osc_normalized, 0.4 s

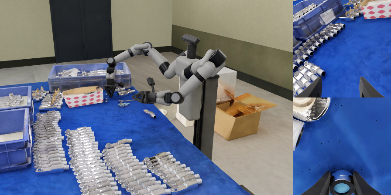R 434 -414 12, 0 1 -100, 54 84 0, 22. L 429 196 204, 68 -72 -15, -71 -60 -36, 37. Camera 910 1703 780, -32 -88 -34, -94 34 0

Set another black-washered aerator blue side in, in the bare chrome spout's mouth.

[0.006, 0.016, -0.001, -0.001, 0.004, 0.001, 0.76, 0.000, 0.000, 0.000, 0.000, 0.000, 0.000, 0.18]
